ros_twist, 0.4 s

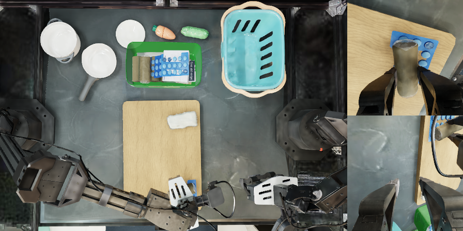R -141 -229 146, -3 43 -90, -6 90 43, 29. L -201 -50 47, 4 -6 -100, -95 -32 -2, 26. Camera 16 -9 868, 4 -2 -100, 0 -100 2

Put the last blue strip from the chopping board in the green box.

right_twist: {linear: {x: -0.010, y: 0.028, z: -0.011}, angular: {x: 0.01, y: -0.01, z: 0.01}}
right_gripper: {position: 0.030}
left_twist: {linear: {x: 0.106, y: 0.054, z: 0.042}, angular: {x: -0.04, y: 0.04, z: 0.45}}
left_gripper: {position: 0.015}
